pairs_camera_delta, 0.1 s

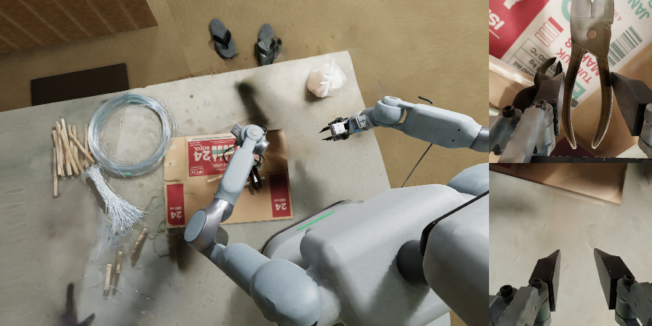R 339 -119 1148, -51 18 84, -32 -95 1, 31. L 34 -50 1208, 3 12 99, 64 -76 7, 39. Camera 1262, 0 -16 -99

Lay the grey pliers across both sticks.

R: position x=+0 y=+0 z=+0 rotation rx=+0.0 ry=+0.1 rz=+0.0 grip=+1 | L: position x=-37 y=+56 z=-13 rotation rx=+0.0 ry=+2.4 rz=+14.8 grip=-39
